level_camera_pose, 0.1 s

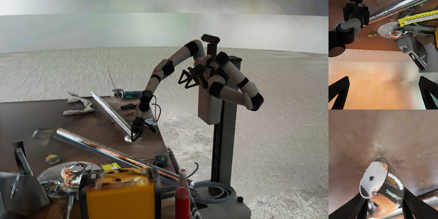R -176 763 1609, -34 94 -4, 10 -1 -100, 40. L 101 436 1581, -74 63 -25, 33 1 -95, 89. Camera 816, 0 34 94, 100 0 0
R456691652466594496510499400040 L525609645426563475533501405089

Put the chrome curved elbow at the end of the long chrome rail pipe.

R456690653466594496509499400030
